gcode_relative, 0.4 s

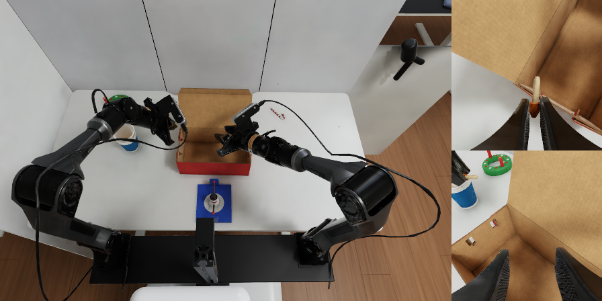R 322 -31 193, 58 64 -50, 69 -71 -11, 37. L 349 134 199, 37 -40 -84, -86 -48 -15, 8. Camera -143 -25 933, 48 -2 -88, -1 -100 1

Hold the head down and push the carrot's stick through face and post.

T1 G91 G1 X-101.9 Y-14.1 Z-55.9 A-3.8 B-4.8 C27.7 S35.5
T2 G91 G1 X-94.0 Y-38.8 Z-48.7 A2.1 B4.6 C-13.1 S2.8
